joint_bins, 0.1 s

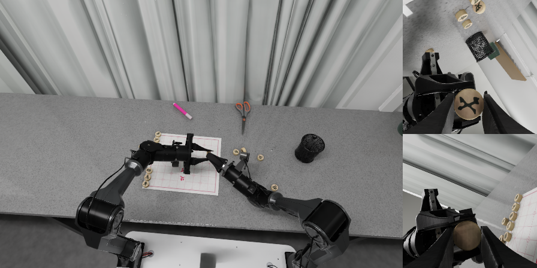R joints 44 96 -39 -12 -61 73, 304 31 146, 57 81 13, 38 -12 -92, 25. L joints -13 87 -58 -81 58 -37, 309 47 151, 19 -92 -35, 83 -4 56, 25. Camera -116 43 905, 56 3 -82, 6 -100 0

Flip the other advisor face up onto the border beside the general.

128 128 128 128 128 128 51 128 128 128 128 128 128 45
